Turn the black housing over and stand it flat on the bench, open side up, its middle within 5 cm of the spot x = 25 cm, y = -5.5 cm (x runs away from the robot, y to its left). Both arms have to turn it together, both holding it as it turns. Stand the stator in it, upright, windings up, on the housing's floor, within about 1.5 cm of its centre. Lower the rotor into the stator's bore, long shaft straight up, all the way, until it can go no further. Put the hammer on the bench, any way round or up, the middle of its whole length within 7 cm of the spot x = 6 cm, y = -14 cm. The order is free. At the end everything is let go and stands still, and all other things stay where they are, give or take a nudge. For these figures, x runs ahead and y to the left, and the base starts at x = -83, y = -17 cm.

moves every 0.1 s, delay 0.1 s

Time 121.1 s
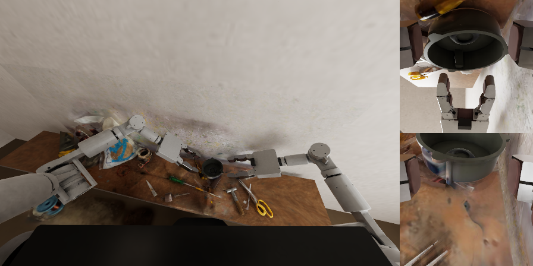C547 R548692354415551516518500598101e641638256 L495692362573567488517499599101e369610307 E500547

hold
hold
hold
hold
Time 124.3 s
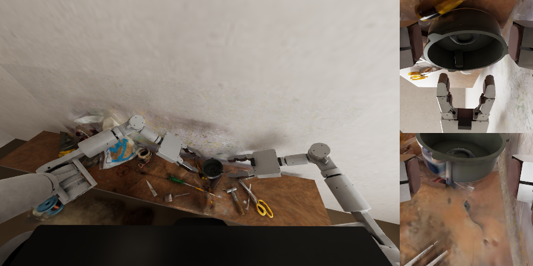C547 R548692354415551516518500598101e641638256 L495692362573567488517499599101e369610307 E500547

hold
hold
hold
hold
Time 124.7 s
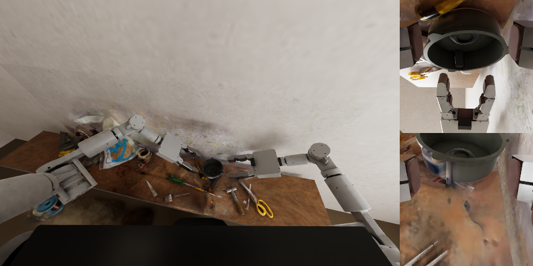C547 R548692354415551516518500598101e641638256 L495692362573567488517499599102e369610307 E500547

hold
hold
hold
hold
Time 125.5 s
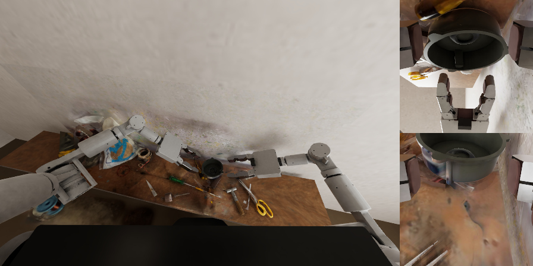C547 R548692354415551516518500598101e641638256 L495692362573567488517499599102e369610307 E500547

hold
hold
R498502500499501499500 L502502497499497500500
R496503500498500499500 L504503495498494500500
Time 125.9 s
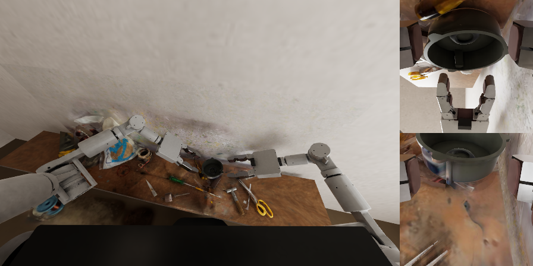C547 R548692354415551516518500598101e641638257 L496691362573567489516499599101e368610306 E500547

R493503500497499498500 L505506490497491499500
R491504501497500498500 L506508489496488499500
R489504501497499498500 L506509486496488500500
R490505501496499498500 L506508486496488500500e492525472
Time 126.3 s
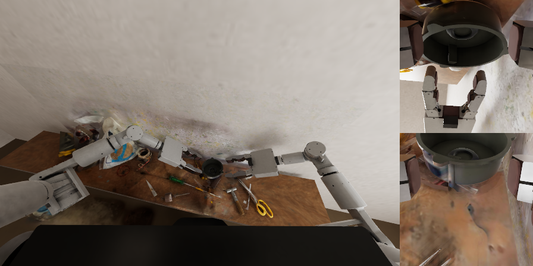C547 R545693354417554513517504598101e640638259 L499693359575566497500504600102e363616299 E500547

R490504502497499498500 L506509487496489500500e498529470
R491506501497499498500 L508510488497490499500
R492510500 L508511491498493499500
R494513500499500499500 L506514493498496500500
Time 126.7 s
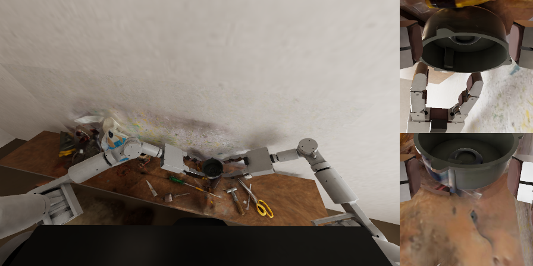C547 R541695355418556509516508598101e637637264 L502696355575566506484509598101e362625289 E500547

R495513499 L506514497e515518486
R496513499 L506513498e518518487
R495510499 L509508499
R493506500 L508505501
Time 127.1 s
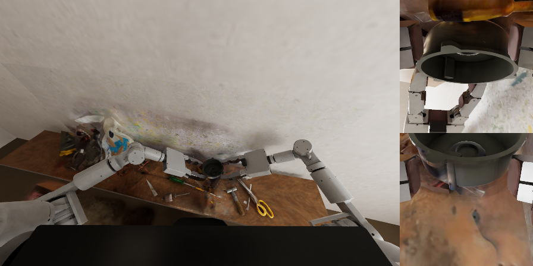C547 R539700354418557509516509598101e635638264 L504702353575566507482511598101e366630285 E500547

R493503501 L507502501
R494503501 L506502501e511507496
R496502500 L504501501e511508494
L503500500
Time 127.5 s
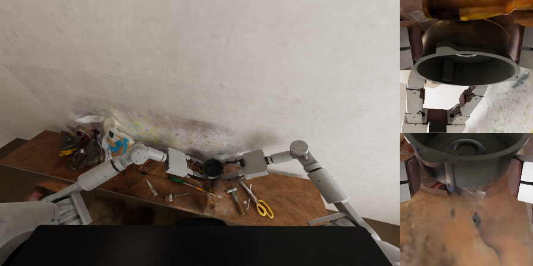C547 R537702355419557509517509598101e634638264 L506703354574566507482510598102e369632285 E500547

R499500500500500500490 L501500500500500500493
R500500500500500500490 L501500499500500500491
R500500499500500500510 L501500500500500500511
hold
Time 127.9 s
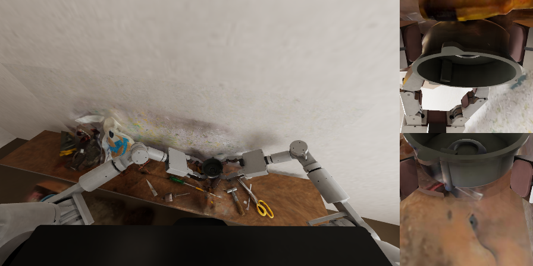C547 R536702355419557510517508598092e634639264 L506704355574567507481510598093e370633284 E500547

hold
L500500500500500500506
hold
L500500500500500500506
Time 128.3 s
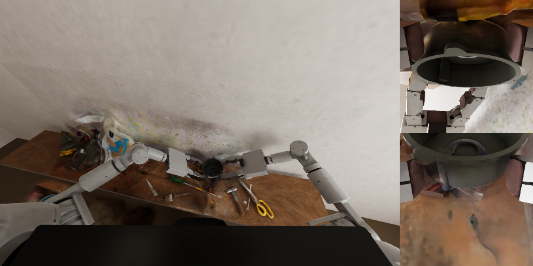C547 R537702355419557510518508598092e634639264 L506704355574567507481510598091e371633284 E500547

hold
hold
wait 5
R500501501500500500493 L500501500500500500493
R500501501500500500493 L500501500500500500493
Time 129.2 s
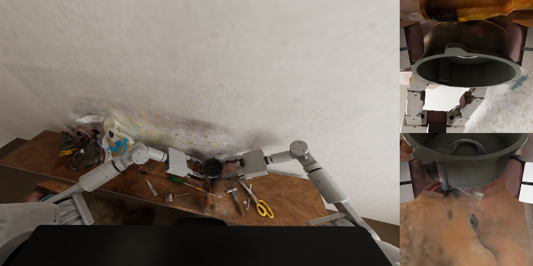C547 R537702355419557510518508598087e634639264 L505704355574567507481510598087e371633284 E500547

R500500500500500500510 L500501500501500500511
hold
hold
hold
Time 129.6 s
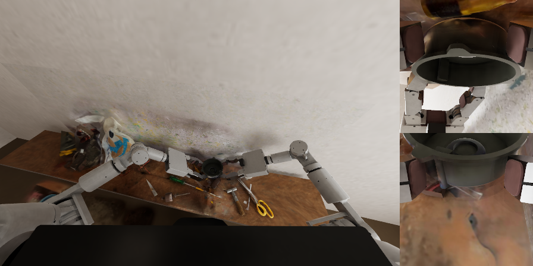C547 R537702356419557510518508598082e634639264 L506704355574567508481510598083e370633283 E500547

hold
L500500500500500500505
hold
hold
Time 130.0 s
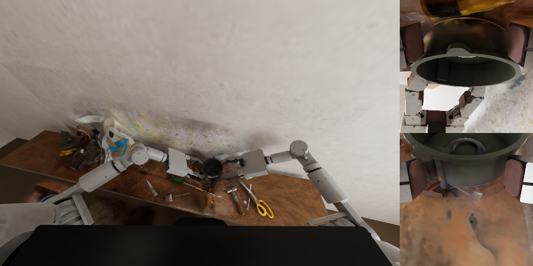C547 R537702356419557510518508598082e634639264 L506704355574567508481509598083e370633283 E500547

L500500500500500500506
L500500500500500500505
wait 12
R500497499501500501500 L500497500
R500494499 L500493500502500501500
R500491500503500502500 L500488500503500502500
R499488501504500502500 L500485499503501502500
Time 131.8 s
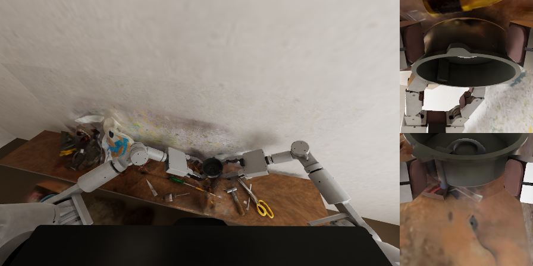C547 R537701355418557510518508598082e634639264 L505702355573567509481508598083e370633283 E500547

R499487499504500502500 L499484500504500502500e511510490
R500487500504500503500 L500484500504500502500e516514486
R500488500503500502500 L503484498503500501500
R500490500503500502500 L501486499503500501500
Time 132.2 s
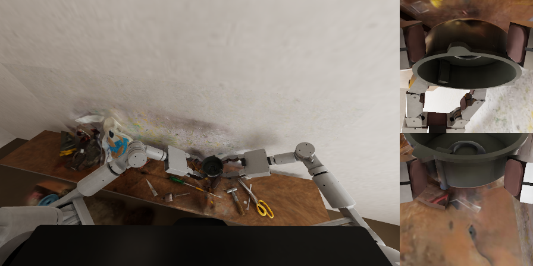C547 R536695355416553513517502599082e635640260 L505696354571570512481502598083e374636280 E500547

R500493500 L501491500e515509491
R500496500 L501495499501500501500e520512489
L503497499
hold
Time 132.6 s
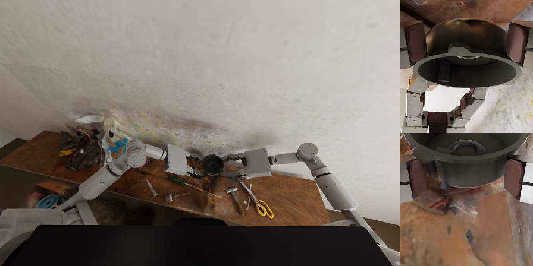C547 R536692355415551515517500599083e636640259 L505692354570570514481499598083e378638278 E500547

hold
hold
R492501501 L492500501
R485501502 L485500503
R476500502 L476501504e495503492
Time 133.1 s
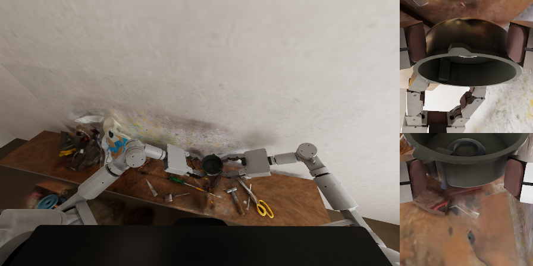C547 R535693355415551515517501598083e635640259 L503692354570570514481499598083e377638277 E500547

R470499503501501500500 L471500505500501500500e494503491
R467499503 L469500505
R466500503 L468500506500501500500
R466500503500501501500 L466501506
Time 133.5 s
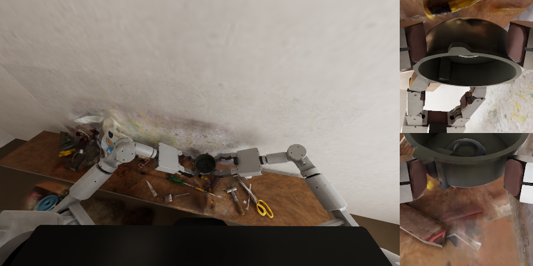C547 R523693357416552516518500598082e629642260 L491692356570570513482500598083e372638275 E500547

R466500503 L466501507501501500500
R465500503 L466500507
R466500504 L466501506e486495498
R466499504500501500500e474504503 L467501506500501500500e488495499
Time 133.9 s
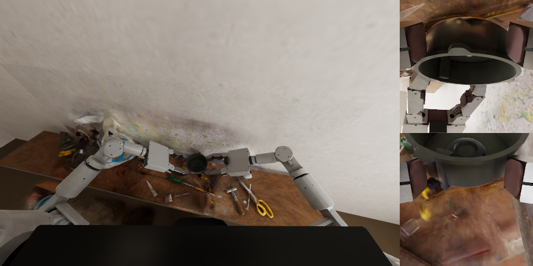C547 R510693358416551517520500598083e622643261 L479692358570570512483499599083e364635274 E500547

R466499503e472504501 L467500507
R465499503 L466501507
R466499504500501500500 L466501506500501501500
R466499503 L467500506
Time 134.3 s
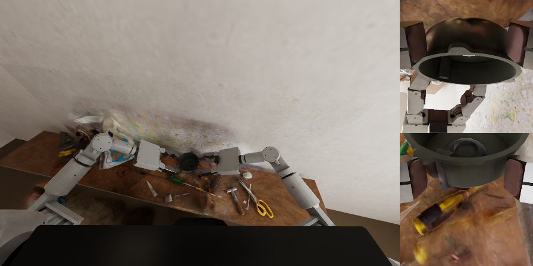C547 R495693360416551518521500598082e611644263 L463692360570570511485499599083e357632273 E500547

R465499503 L467500507
R466499503500501500500 L466501507500501500500
R466499503 L466500506
R467501503 L468501506
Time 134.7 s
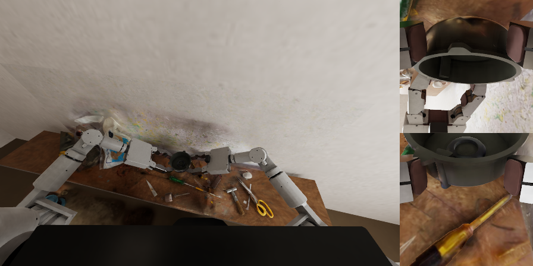C547 R481693362417552519522501597082e602644265 L449692363570570510487499599083e351628273 E500547

R469502503 L471503506
R475505502501501500500 L477506505499501500500
R481507502 L481508504e500498503
R487511501e502498506 L487511503e503503499
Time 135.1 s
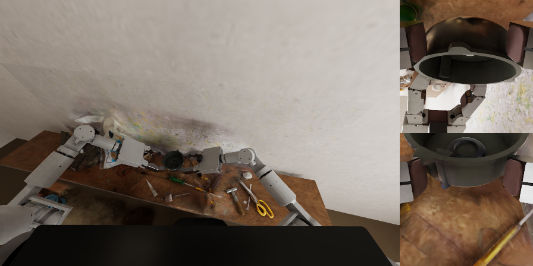C547 R470695364417551520523500597082e596643267 L438694365570571509488500599083e348625274 E500547

R492515500e506498508 L493515501
R497518500 L496516501
R497515501 L497515501
R498512500 L499512500
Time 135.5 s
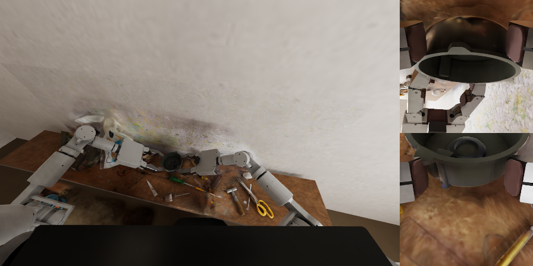C547 R467701364417551521524500597082e596642269 L435699366570571509488499599083e349626274 E500547

R499510500 L500510500
R499507500e508498506 L500507500
R500505500e510498507 L500505500
R502505499 L500503500
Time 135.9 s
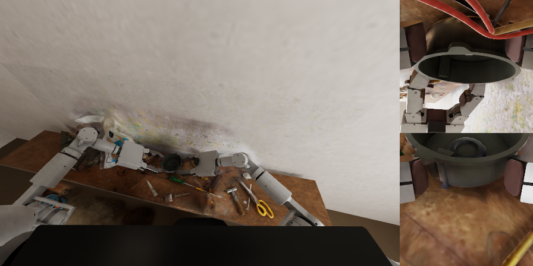C547 R466704364416551521524500597083e597642269 L434703366570571509488500599083e350626274 E500547

R501502500 L501502500
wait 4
L499500500
R501500500 L498499500
R504498499500500500521 L497497499501500500522
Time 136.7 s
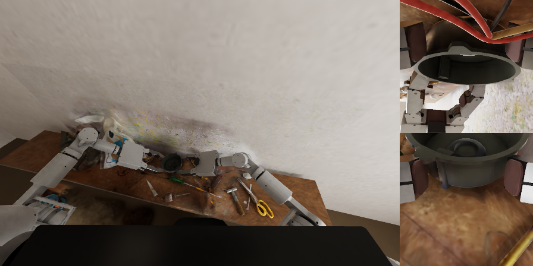C546 R465707364417551521524499597082e596644269 L433706365570570509488499599083e348629274 E500547

R506497498500500500521 L495495499501500500522
R510494498500500501507e515501500 L491493498500500500506
R514493498e518501500 L488490499
R522491497 L483485499
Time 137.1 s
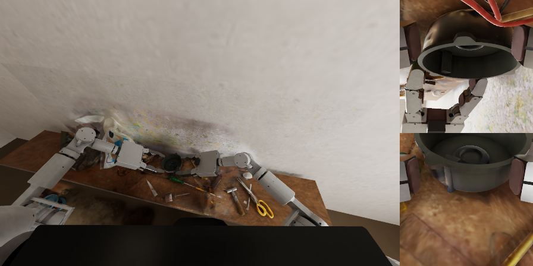C546 R466704362416550520523499597101e599644268 L432703364571570509489499599102e346629273 E500547

R525486496 L479480498
R521490497 L482484499
R515493498 L487490500
R507497499 L494496500
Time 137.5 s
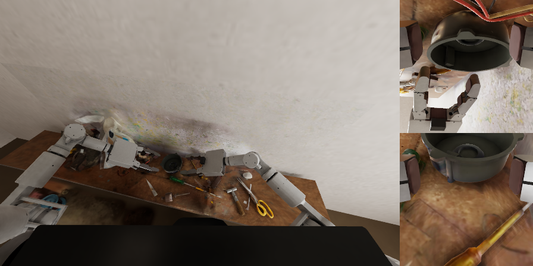C546 R474699360416550520523499597101e605645266 L426697363571570508489499599101e342626272 E500547

R502500500 L498499500
hold
hold
hold
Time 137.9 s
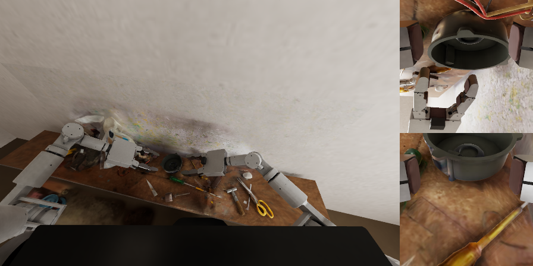C546 R475698360416550520523499597101e607645266 L424696363571570509489499599101e341625272 E500547

hold
hold
hold
hold
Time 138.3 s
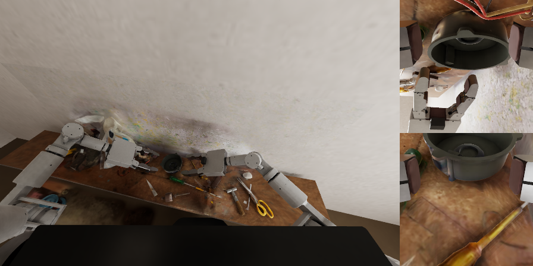C546 R475698360416550520523499597101e607645266 L424696363571570509489499599102e341625272 E500547

hold
hold
hold
R501491500 L499491501
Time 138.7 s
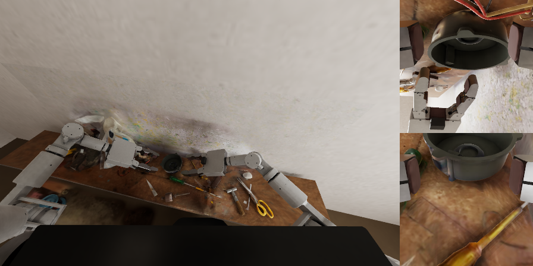C546 R475698360416550520523499597101e607645266 L424696363571570509489499599101e341625273 E500547

R501482500500500499500 L497481502500501501500
R508487503499495489500 L479476514502506512500
R516496506499490480500 L462474526503511522500
R518501511500488475500 L459474533504513526500
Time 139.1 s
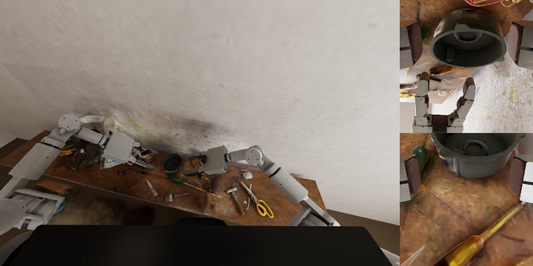C546 R478695359421559515518500598101e606641273 L418688366563577505495497600101e340618280 E500547

R518509508498488473500 L461479532503513527500
R513508507499490477500 L467484530503511528500
R510507506499493481500e464462536 L473488528503510529500
R504504503499496490500 L476491526502510528500
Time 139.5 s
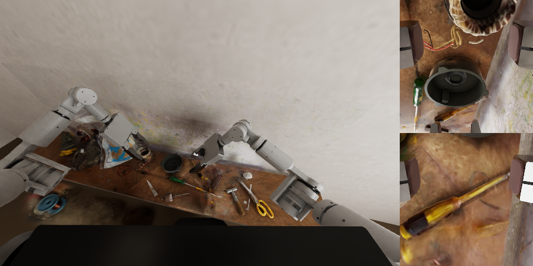C546 R486699362445584503503499600101e597625297 L401681378527596501514495599102e347599303 E500547

L476492526502510528500
L487495515501506516500
L500498504500502504500
Le503504500
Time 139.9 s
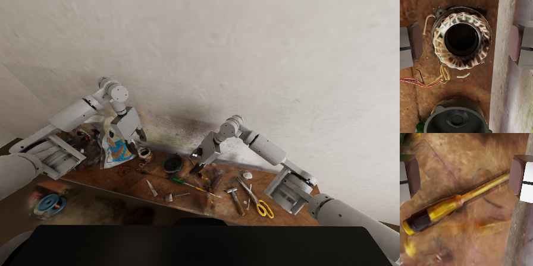C546 R486699361450587500500500600101e592620301 L395679386497600501525499597101e360590315 E500547

hold
hold
hold
hold
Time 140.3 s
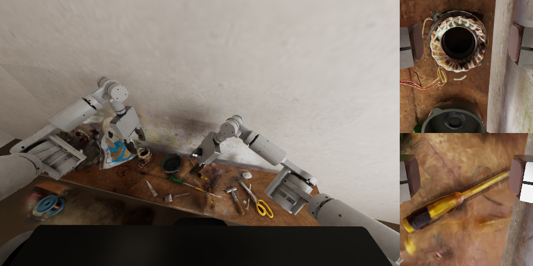C547 R487697362450587500499500600101e594617302 L395676387496600502524499597102e362588315 E500547

hold
hold
hold
hold
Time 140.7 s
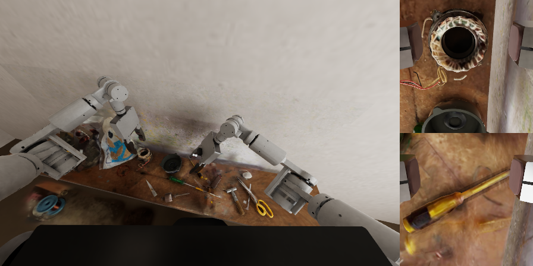C547 R487697362450587500499500600101e594617302 L395676387496600502524499597102e362588315 E500547

hold
hold
hold
hold
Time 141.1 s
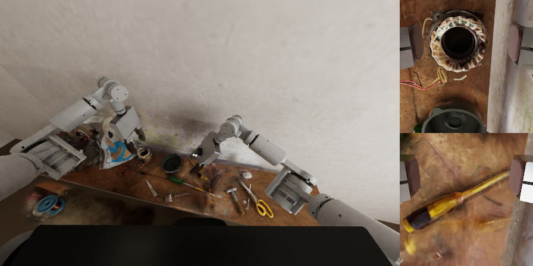C547 R487697362450587500499500600101e594617302 L395676387496600502524499597101e362588315 E500547

hold
hold
hold
hold
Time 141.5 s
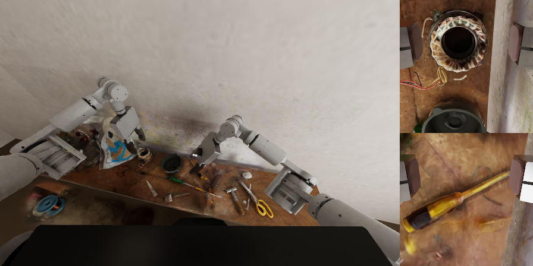C547 R487697362450587500499500600101e594617302 L395676387496600502524499597101e362588315 E500547

hold
hold
hold
hold
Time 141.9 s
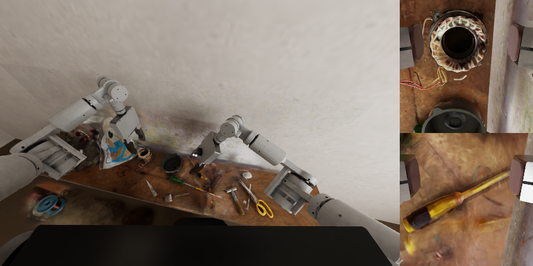C547 R487697362450587500499500600101e594617302 L395676387496600502524499597100e362588315 E500547

hold
hold
hold
hold
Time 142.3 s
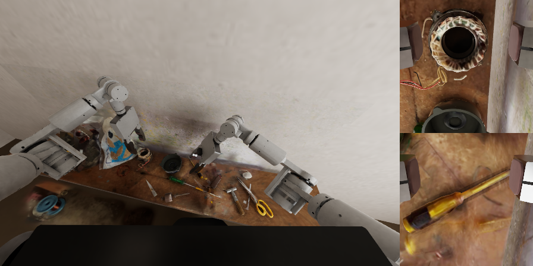C547 R487697362450587500499500600101e594617302 L395676387496600502524499597101e362588315 E500547

hold
hold
hold
hold
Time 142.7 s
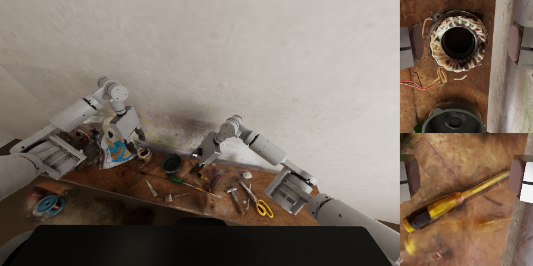C547 R487697362450587500499500600101e594617302 L395676387496600502524499597101e362588315 E500547

hold
hold
hold
hold
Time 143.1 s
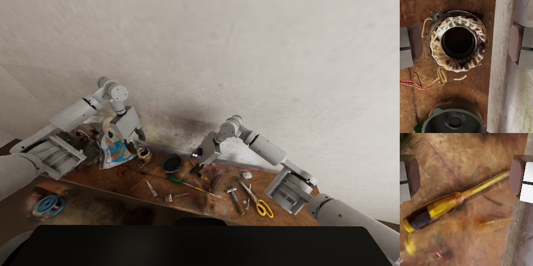C547 R487697362450587500499500600101e594617302 L395676387496600502524499597101e362588315 E500547

hold
hold
hold
hold
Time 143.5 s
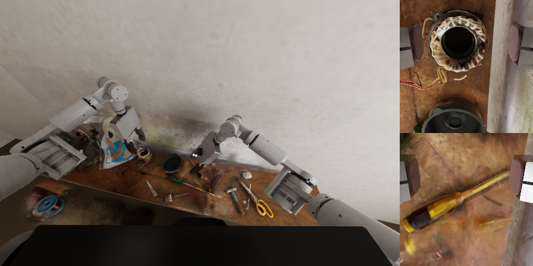C547 R487697362450587500499500600101e594617302 L395676387496600502524499597101e362588315 E500547

hold
hold
hold
hold
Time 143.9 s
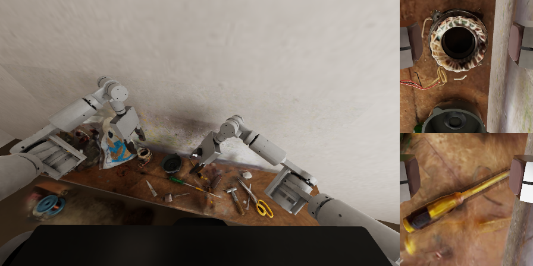C547 R487697362450587500499500600101e594617302 L395676387496600502524499597101e362588315 E500547

hold
hold
hold
R496504500500500500460
